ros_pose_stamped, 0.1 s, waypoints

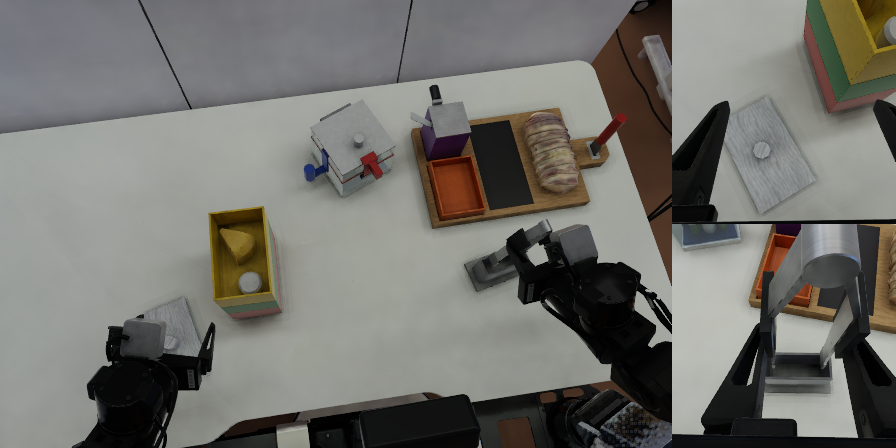R 262 -240 165, 85 19 -49, 21 -98 -1, 46. L 214 268 160, 80 -18 -57, -25 -97 -4, 97. Camera 71 65 922, 32 -5 -95, -15 -99 0
right_pose: {position: {x: 0.2621, y: -0.2404, z: 0.1649}, orientation: {x: -0.858, y: -0.090, z: -0.503, w: 0.056}}
right_gripper: {position: 0.0459}
left_pose: {position: {x: 0.2144, y: 0.2678, z: 0.1602}, orientation: {x: 0.879, y: -0.119, z: 0.460, w: 0.041}}
left_gripper: {position: 0.0966}

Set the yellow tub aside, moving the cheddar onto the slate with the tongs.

right_pose: {position: {x: 0.2624, y: -0.2400, z: 0.1648}, orientation: {x: -0.857, y: -0.090, z: -0.505, w: 0.060}}
right_gripper: {position: 0.0425}
left_pose: {position: {x: 0.2198, y: 0.2267, z: 0.1671}, orientation: {x: 0.856, y: -0.083, z: 0.509, w: 0.035}}
left_gripper: {position: 0.0972}
